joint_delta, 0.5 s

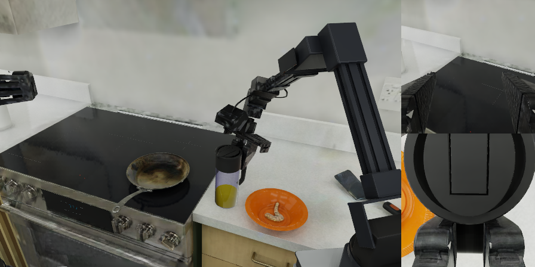R joints 9 41 -9 18 65 -126, 456 -175 112, -18 25 -95, 82 57 0, 18. L joints 2 -54 67 2 -14 -1, 303 314 443, 100 6 -3, 6 -100 0, 66. Camera -289 3 627, 88 -8 -48, -9 -100 0

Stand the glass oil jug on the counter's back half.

R501441489491568525482
